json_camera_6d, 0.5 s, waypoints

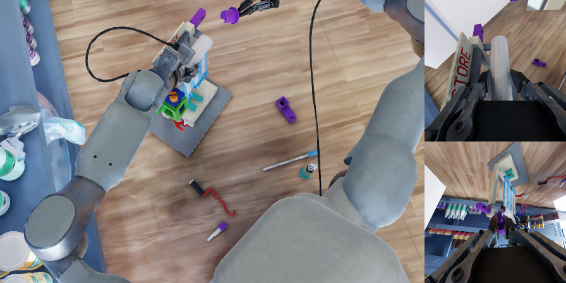R 74 -356 1151, -72 39 57, 39 91 -13, 12. L -62 -231 1177, 30 -41 86, 82 57 -2, 43. Camera 1433, 0 -27 -96
{"right": {"position": [0.074, -0.356, 1.151], "rotation": [0.571, -0.128, 0.811, 0.387, 0.913, -0.129], "gripper": 0.012}, "left": {"position": [-0.062, -0.231, 1.177], "rotation": [0.483, -0.714, -0.507, 0.821, 0.570, -0.021], "gripper": 0.043}}

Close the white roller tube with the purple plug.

{"right": {"position": [0.053, -0.356, 1.170], "rotation": [0.575, -0.341, 0.744, 0.563, 0.824, -0.058], "gripper": 0.000}, "left": {"position": [-0.062, -0.231, 1.177], "rotation": [0.483, -0.714, -0.506, 0.821, 0.571, -0.021], "gripper": 0.000}}
